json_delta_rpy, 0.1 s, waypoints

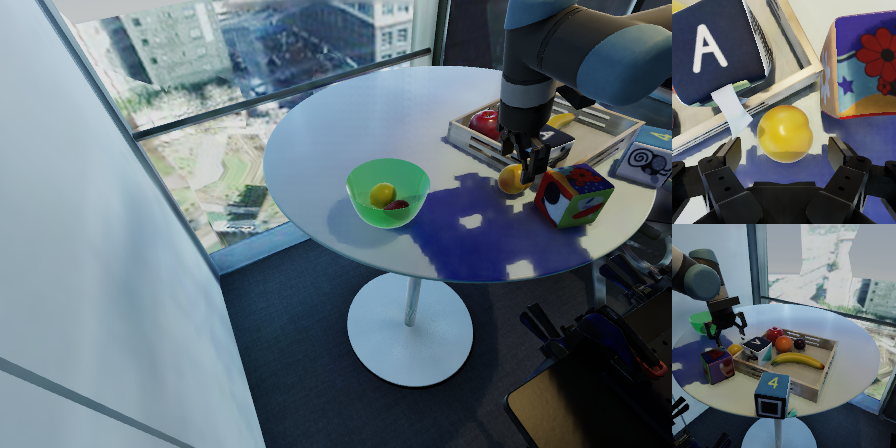R 479 25 68, 0 -26 -97, -94 33 -9, 76. Camera 150 525 463, 66 -24 -72, -42 -90 -9

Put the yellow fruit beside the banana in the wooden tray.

{"arm": {"position": {"x": -0.4, "y": -5.0, "z": -17.9}, "rotation": {"roll": -0.2, "pitch": 0.4, "yaw": 0.5}}}
